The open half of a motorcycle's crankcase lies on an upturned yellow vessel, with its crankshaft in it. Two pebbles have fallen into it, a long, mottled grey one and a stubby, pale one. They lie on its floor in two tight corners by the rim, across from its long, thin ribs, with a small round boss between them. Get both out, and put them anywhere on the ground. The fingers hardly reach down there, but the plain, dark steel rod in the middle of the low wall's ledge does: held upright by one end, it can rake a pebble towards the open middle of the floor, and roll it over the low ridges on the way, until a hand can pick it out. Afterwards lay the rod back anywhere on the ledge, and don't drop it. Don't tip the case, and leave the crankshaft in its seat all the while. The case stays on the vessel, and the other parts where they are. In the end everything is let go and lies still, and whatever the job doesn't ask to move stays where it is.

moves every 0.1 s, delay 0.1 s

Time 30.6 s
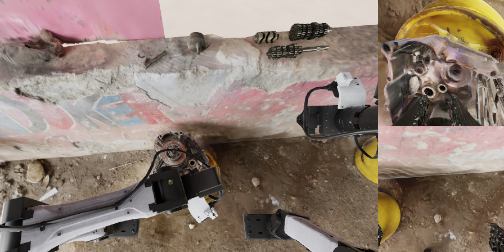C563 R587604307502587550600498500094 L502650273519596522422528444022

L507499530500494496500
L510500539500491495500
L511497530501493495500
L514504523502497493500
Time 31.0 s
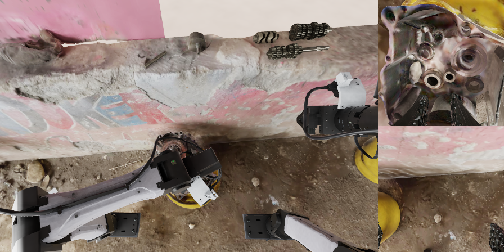C563 R587604307502587550600498500094 L502653282516596522426527438022

L516509519502499493500
L517515519502499493500
L512515515501499495500
L510515510501500495500
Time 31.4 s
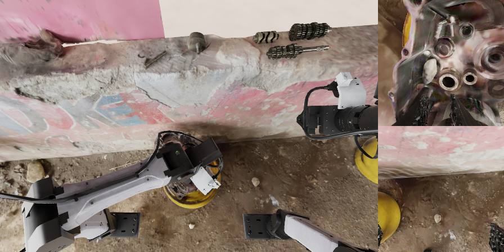C563 R587604307502587550600498500094 L505657289520595523430530436022

L508513506501501496500
L507514505501501496500
L506514504501501497500
L505512504501500497500
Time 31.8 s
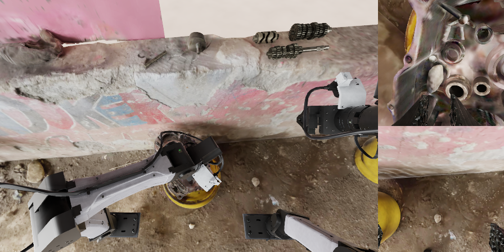C563 R587604307502587550600498500094 L507661290522595524430532436022

L505508503
L504507503
L503508502
L503510502501500498500
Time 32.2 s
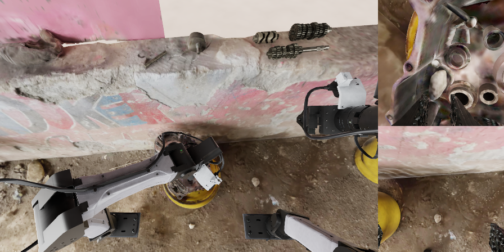C563 R587604307502587550600498500094 L508663291523594524430533436022

L502510502
L501507501
L501504501
L500502500
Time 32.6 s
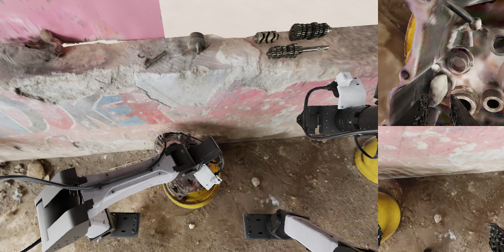C563 R587604307502587550600498500094 L509665292523594525430534437022

L500502500
L499503500
L499502500
L499503499
L499503499
L499503499
L499502499
L499502499
L499502499
L499502499
L499502499
hold
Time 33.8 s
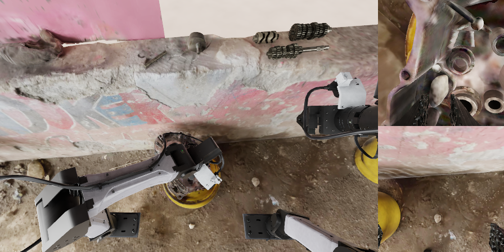C563 R587604307502587550600498500094 L509665292524594525431534437022

hold
L501498500
L501498500
L501498500
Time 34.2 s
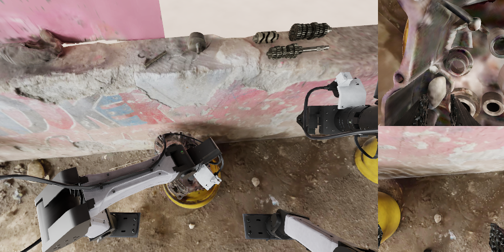C563 R587604307502587550600498500094 L509666292524594525431534437022

L500498500
L500498500
L500498500
L500498500
L500498500
hold
L501502502500500499500
L502505504500500498500
L503509505
L504510504
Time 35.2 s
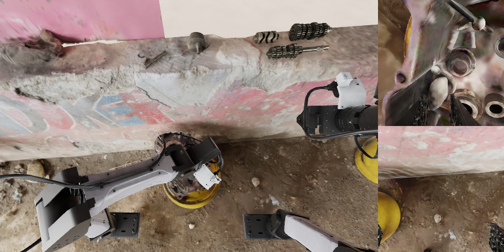C563 R587604307502587550600498500094 L509666293525594525431535436022

L504509503
L503511502500501499500
L502514502
L502515502
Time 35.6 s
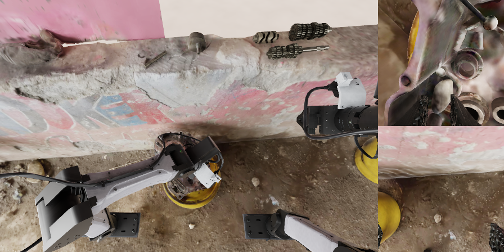C563 R587604307502587550600498500094 L509668294527593526432537437022

L504513503
L504512503
L502512502
L501510501
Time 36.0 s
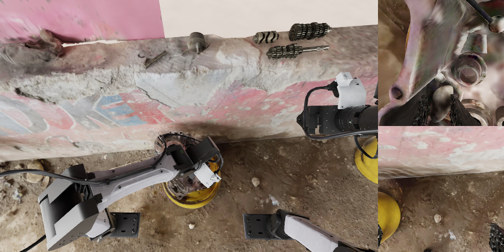C563 R587604307502587550600498500094 L510670294528593526432538437022

L501509501
L501509500
L501509500
L501509500
L501509500
L501509500
L501508500
L500502500500500500500
L500495500500500499500
L499494500
L499492500501500498500
L499496499500500499500
L498499499
hold
L498502499500500501500
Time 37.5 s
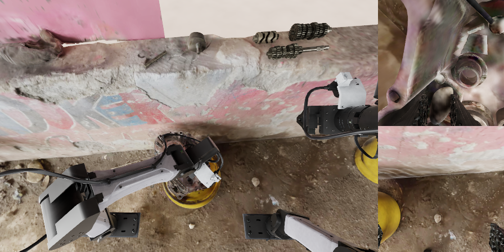C563 R587604307502587550600498500094 L510670294528593525432538437022

L499502500499500501500
L499502500
L499505500499500502500
L499506500
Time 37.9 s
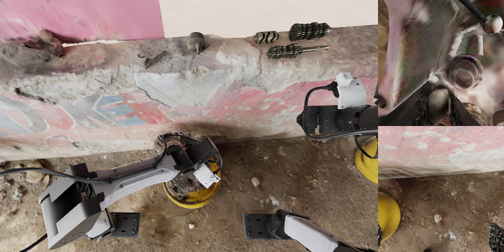C563 R587604307502587550600498500094 L510671294528593525432537437022

L498506499
L498505499
L498505500
L498505500
L498505499
L498505500
L498505500
L498505499
L498505499499500503491
L498505500499500503491
L497506499499500503495
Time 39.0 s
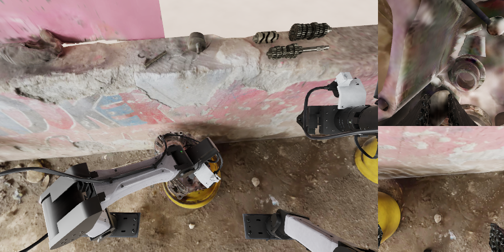C563 R587604307502587550600498500094 L510671294528593525432538437018

L497506499499500503495
L497506499499500503495
L497506499499500503505
L497506499499500503500
L497506499499500503500
L497506499499500503500
L497506499499500503500
L497506499499500503500
L497506499499500503500
L497502498
L496498497
L496492496499500502500
L495486495
L495479494500500500500
L494472493
L494472493
L494473493
L496474495
L499477497
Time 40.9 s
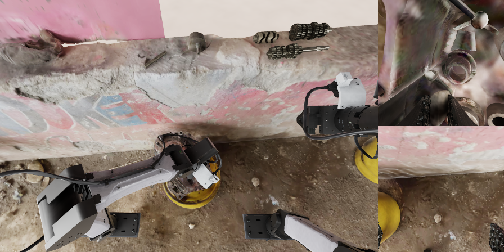C563 R587604307502587550600498500094 L508670293527593524431536437018

L501477498
L501477498
L501477499
L500478499
L501478499
L501478498
L501478498
L501477498
L501478498
L501478499
L501478499
L501478498
L501478498
L501478499
L501478499
L501478498
L501478498
L501478498
L501478499
L501478499
L501480499502500497500
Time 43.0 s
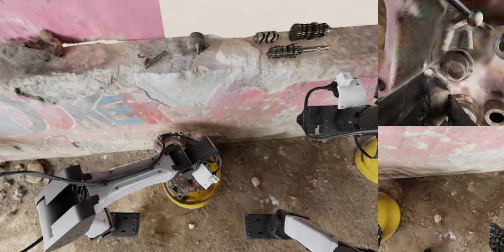C563 R587604307502587550600498500094 L508668293526594524431535437018

L502483499502500497500
L502484500
L502486500
L502487499
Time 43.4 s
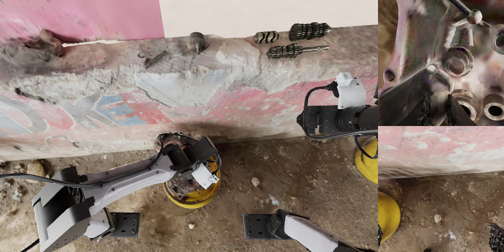C563 R587604307502587550600498500094 L508667293527593524431536437018

L502487499
L500480497
L498473495
L495458489
L493445485
L490440471501501498500
L485442457500502500500
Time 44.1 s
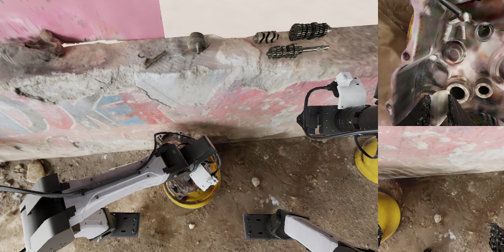C563 R587604307502587550600498500094 L506658290528593524431537438018

L481461449498504502500
L480478450498503504500
L480490454498503504500
L482497468499501504500
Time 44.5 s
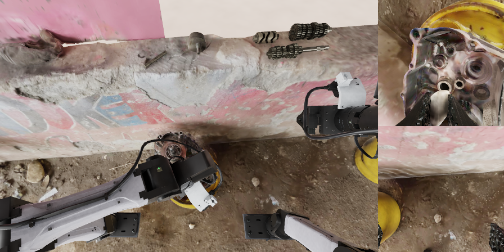C563 R587604307502587550600498500094 L505646275532593520427538443018

L481500468499500504500
L481500466500500504500
L481499459500502504500
L480501458500503503500
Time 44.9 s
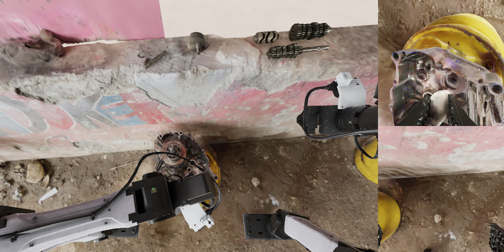C563 R587604307502587550600498500094 L502646263531594517423535446018

L479504460500502503500
L479507461500501504500
L484505474500499503500
L485511477500499503500
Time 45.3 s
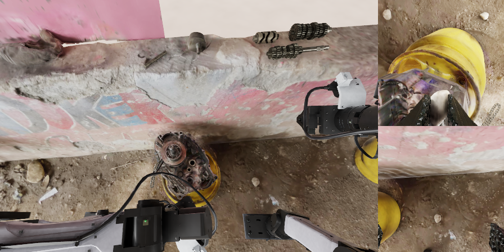C563 R587604307502587550600498500094 L498647246529595512418531453018

L484518477501499502500
L483523470501501502500
L490515479
L497517487501498497500
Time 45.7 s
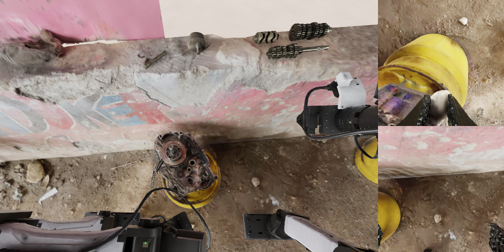C563 R587604307502587550600498500094 L492655237523597509413524456018

L500524490500497496500
L497534487500499497500
L500524489500499496500
L505525493500498496500
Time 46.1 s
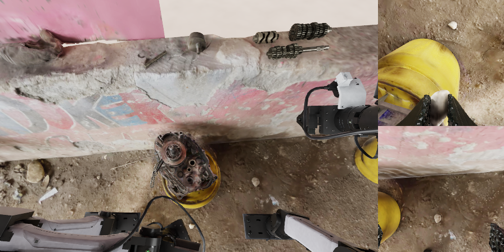C563 R587604307502587550600498500094 L489663234521597509413523456018

L507531496500498496500
L503540496
L502545497
L505543498500499497500
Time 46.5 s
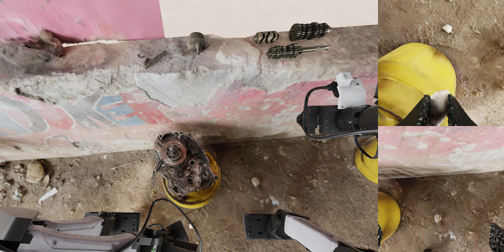C563 R587604307502587550600498500094 L488676232520598508413522456018

L508537499499499496500
L509537499499499495500
L509538499499499495500
L508534500499499496500
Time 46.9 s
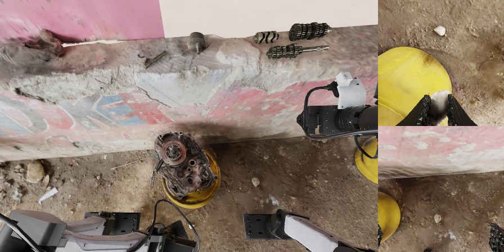C563 R587604307502587550600498500094 L487689232519598508413521456018

L507535500499499496500
L508536500499499495500
L506531500499499496500
L506533500498500496500
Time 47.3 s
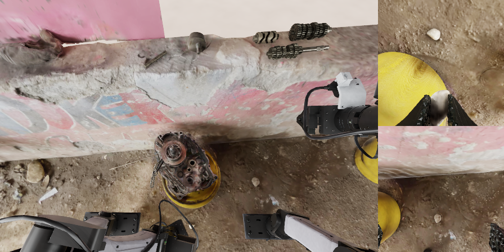C563 R587604307502587550600498500094 L487700232518598508413520455018

L508534499498500495500
L506531499498500496500
L504533499498500497500
L506535499498500496500
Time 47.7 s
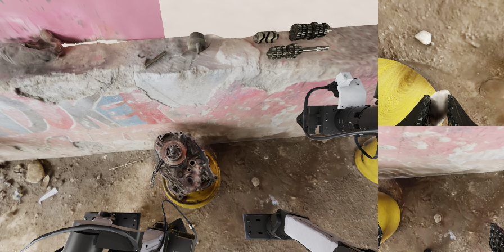C563 R587604307502587550600498500094 L486712232518598507413519454018

L505531500498500497500
L504532499498501497500
L508530499498501495500
L508530499499501496500
